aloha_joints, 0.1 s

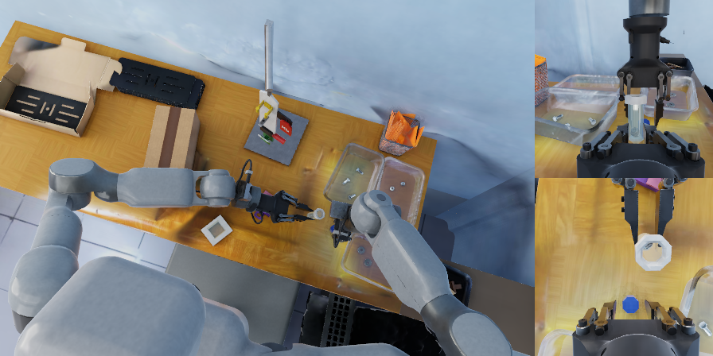R joints 42 22 -102 106 20 -22 -54, 379 -294 31, -2 14 -99, 99 14 0, 43. L joints 12 -62 56 -94 -44 10 12, 385 -216 87, 13 -92 -36, -99 -14 0, 22. Camera 123 -169 1282, 26 9 -96, 31 -95 0
[0.214, -1.080, 0.983, -1.632, -0.767, 0.168, 0.216, 0.24, 0.732, 0.377, -1.787, 1.847, 0.353, -0.391, -0.940, 0.48]

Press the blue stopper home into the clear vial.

[0.214, -1.080, 0.983, -1.632, -0.767, 0.168, 0.216, 0.00, 0.732, 0.377, -1.787, 1.846, 0.353, -0.390, -0.940, 0.00]
